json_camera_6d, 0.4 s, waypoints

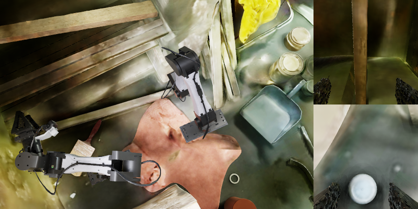R 162 -112 1553, 26 -25 93, 86 49 -11, 54. L -468 42 1011, -36 -91 21, -1 23 97, 69. Camera 1513, 0 -23 -97
{"right": {"position": [0.162, -0.112, 1.553], "rotation": [0.435, -0.834, -0.339, 0.863, 0.494, -0.108], "gripper": 0.054}, "left": {"position": [-0.468, 0.042, 1.011], "rotation": [0.932, -0.350, 0.092, -0.008, 0.233, 0.972], "gripper": 0.069}}

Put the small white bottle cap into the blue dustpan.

{"right": {"position": [0.169, -0.104, 1.576], "rotation": [0.417, -0.860, -0.296, 0.871, 0.471, -0.142], "gripper": 0.052}, "left": {"position": [-0.468, 0.042, 1.011], "rotation": [0.932, -0.350, 0.095, -0.012, 0.232, 0.973], "gripper": 0.070}}
